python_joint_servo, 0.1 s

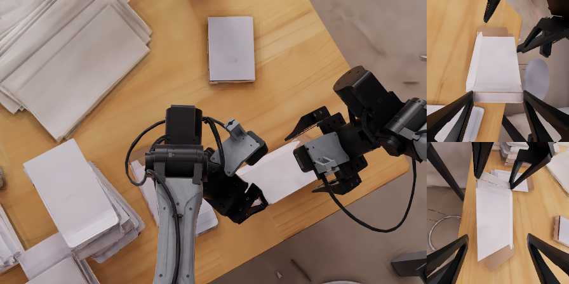R joints 14 92 53 -28 -39 -67, 300 -124 92, 14 69 -72, 99 -6 13, 98. L joints -33 130 112 -73 37 39, 313 -8 102, -34 -49 -80, -85 -20 48, 82. Camera 206 120 1264, 17 -11 -98, -52 -86 0
right.servo_j([0.245, 1.610, 0.921, -0.487, -0.687, -1.172])
right.gripper.move(0.098)
left.servo_j([-0.568, 2.262, 1.946, -1.280, 0.638, 0.677])
left.gripper.move(0.082)

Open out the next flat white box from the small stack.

right.servo_j([0.247, 1.616, 0.919, -0.484, -0.686, -1.170])
left.servo_j([-0.568, 2.266, 1.954, -1.285, 0.639, 0.677])
left.gripper.move(0.080)
